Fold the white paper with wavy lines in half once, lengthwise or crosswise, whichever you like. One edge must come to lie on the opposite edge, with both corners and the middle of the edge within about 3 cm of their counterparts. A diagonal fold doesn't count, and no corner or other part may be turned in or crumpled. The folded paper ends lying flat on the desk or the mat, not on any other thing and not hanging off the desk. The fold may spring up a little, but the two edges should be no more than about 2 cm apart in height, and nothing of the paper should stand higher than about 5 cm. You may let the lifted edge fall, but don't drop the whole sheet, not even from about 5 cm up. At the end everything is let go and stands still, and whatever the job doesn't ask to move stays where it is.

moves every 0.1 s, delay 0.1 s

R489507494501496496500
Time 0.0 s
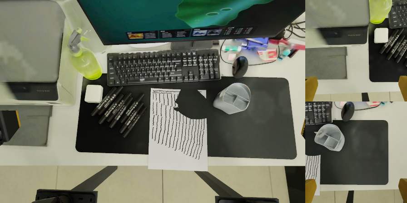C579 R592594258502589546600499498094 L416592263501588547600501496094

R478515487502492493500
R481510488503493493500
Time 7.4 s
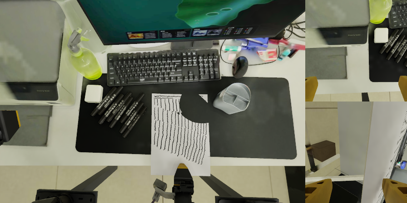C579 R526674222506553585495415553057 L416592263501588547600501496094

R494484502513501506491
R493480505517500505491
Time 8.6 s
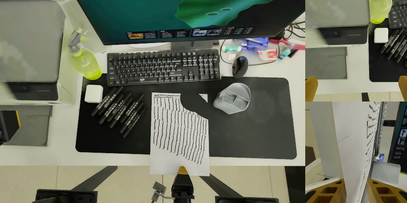C579 R525667224505530595499404530015 L416592263501588547600501496094

R499500499500499500492
R499500500500500500492
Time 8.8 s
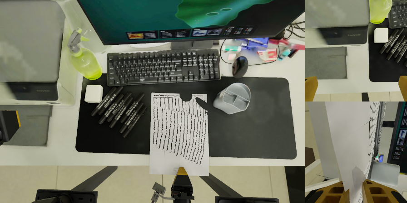C579 R524666223505529596499404529009 L416592263501588547600501496094

R500500500500500500492
hold
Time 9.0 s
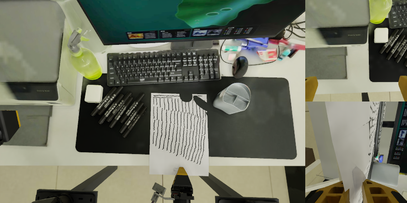C579 R524666223505529596500404529009 L416592263501588547600501496094

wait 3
R500491502494500500492
R501482503488500500492
R503471508480500499492
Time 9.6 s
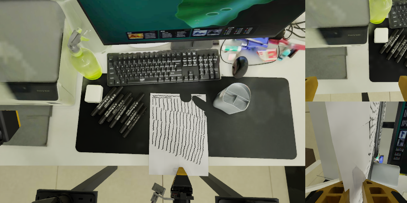C579 R523665223503531595501405531009 L416592263501588547600501496094

R507468512475500496492
R509472516472499492492
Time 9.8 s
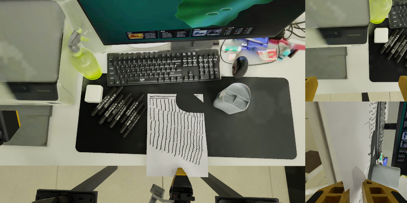C579 R522659224502539592506408539009 L416592263501588547600501496094

R510477517470497491492
R508483519468495491492
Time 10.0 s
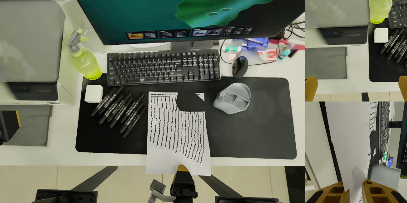C579 R523652228504550586508414550009 L416592263501588547600501496094

R502482520467494494492
R497484521467493497492
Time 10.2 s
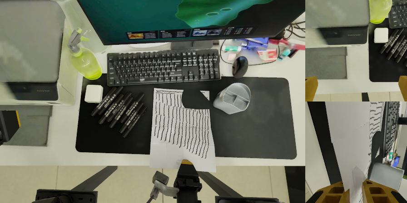C579 R526648234508565576506424564009 L416592263501588547600501496094

R495485521467492499492
R494489522467492501492
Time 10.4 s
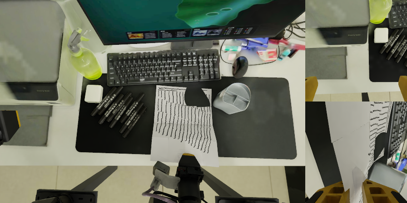C579 R527645239510575565505434575009 L416592263501588547600501496094

R493491523467492504492
R492497524467492504492
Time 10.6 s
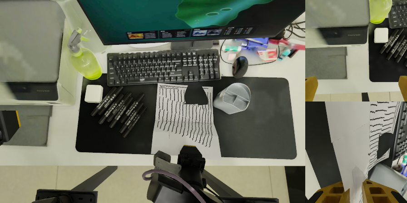C579 R527642243510582557505443582009 L416592263501588547600501496094

R492503524467491504492
R490507523467492506492
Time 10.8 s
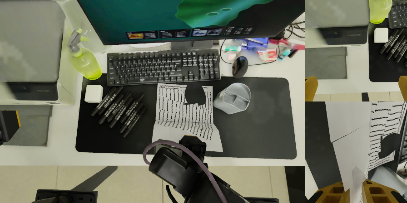C579 R528641250512591541506459591009 L416592263501588547600501496094

R490509522467492507492
R489516518466493509492
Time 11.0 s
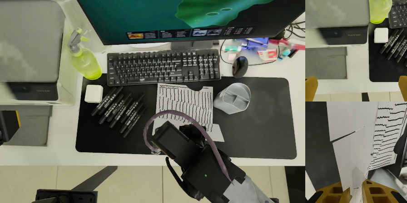C579 R528640255512594532506467594009 L416592263501588547600501496094

R487521515465493510492
R486521502472494510492
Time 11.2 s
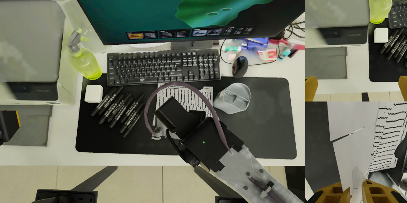C579 R529641263512598516506483598009 L416592263501588547600501496094

R486522497473494511492
R488516499476496510493
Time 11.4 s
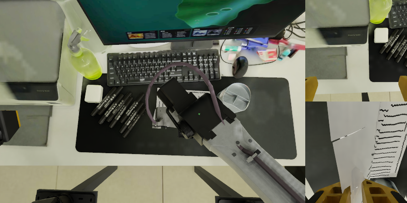C579 R529645263512599505505494600009 L416592263501588547600501496094

R488509509481498510493
R492506508486499509493
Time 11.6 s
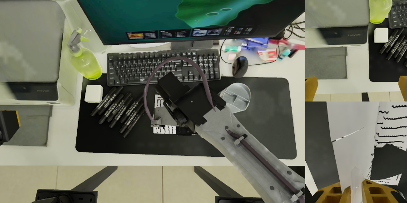C579 R527648263510599494504506600009 L416592263501588547600501496094

R492505505488499509493
R493504504489499508493
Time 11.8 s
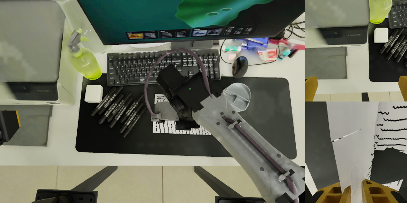C579 R527650265509599486503513599009 L416592263501588547600501496094

R494506504489500508493
R495507504489500507493
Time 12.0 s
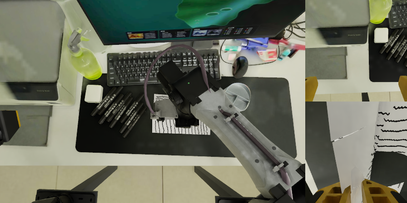C579 R527650266509598483503516599009 L416592263501588547600501496094

R495507504489500507493
R495506504489500507493
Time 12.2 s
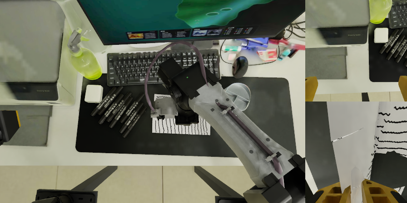C579 R527652266509597479503521598009 L416592263501588547600501496094

R495505503490500507493
R495503501493501507493
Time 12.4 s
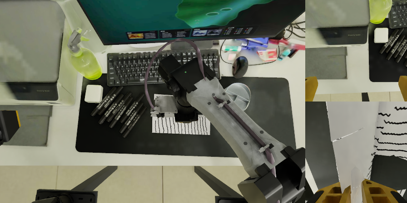C579 R527653267509596475503525597009 L416592263501588547600501496094

R495500500495501507493
R495498499496501507493
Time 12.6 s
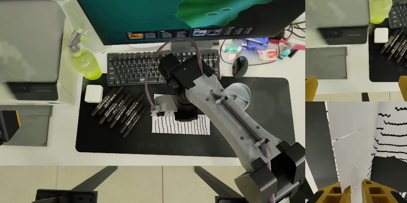C579 R527653267508596473503527596009 L416592263501588547600501496094

R496499500496501506493
R496499499496501506493
